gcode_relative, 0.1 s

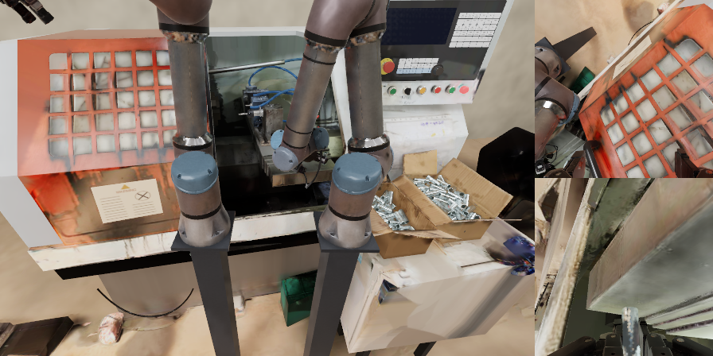R 419 -217 190, 54 -65 -53, 77 64 0, 18. L 121 545 713, 41 -26 -87, 53 85 0, 88. Camera -564 13 732, 84 1 -55, 1 -100 0

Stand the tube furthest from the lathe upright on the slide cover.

T1 G91 G1 X0.0 Y0.0 Z0.0 A0.0 B0.0 C0.0 S3.2
